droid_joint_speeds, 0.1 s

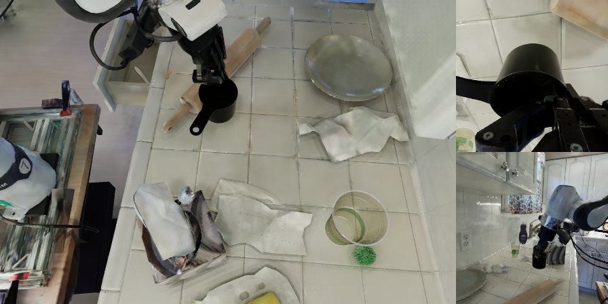R joints 9 -14 2 -141 -11 144 34, 521 83 135, 32 -7 -94, 25 97 1, 8. Camera 508 -305 595, 3 45 -89, 100 -6 0

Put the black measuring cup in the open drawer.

[0.10, -0.22, 0.08, -0.19, 0.08, -0.02, 0.05, 1.00]
